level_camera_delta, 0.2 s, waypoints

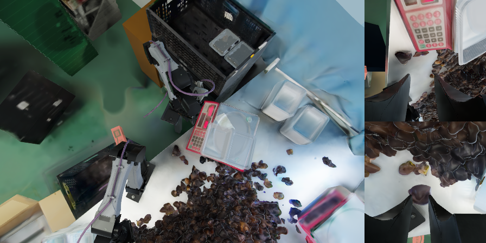R -226 886 -276, 24 84 -48, -89 -1 -45, 22. L 41 863 210, 34 91 -24, 75 -42 -52, 32. Camera 1058, 0 97 23, 100 0 0

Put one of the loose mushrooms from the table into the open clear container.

R536484500502480503499 L500500500500500500499
